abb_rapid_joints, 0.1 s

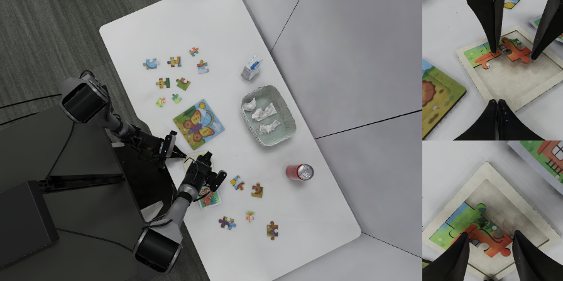R joints 39 108 -57 2 43 95, 245 -99 27, 1 5 -100, -85 -53 -4, 40. L joints -66 118 -31 -28 -46 7, 204 -26 15, 58 -57 -59, -70 -71 -1, 0. Camera 275 -124 1032, 5 10 -99, 91 -40 1
T_ROB_R: MoveAbsJ [39.4,107.7,-57.2,1.9,42.8,95.4], vmax, fine, tool0;
T_ROB_R: g_MoveTo 40.3;
T_ROB_L: MoveAbsJ [-65.6,117.5,-31.4,-28.3,-46.3,6.7], vmax, fine, tool0;
T_ROB_L: g_MoveTo 0.0;

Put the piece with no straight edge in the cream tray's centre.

T_ROB_R: g_MoveTo 37.5;
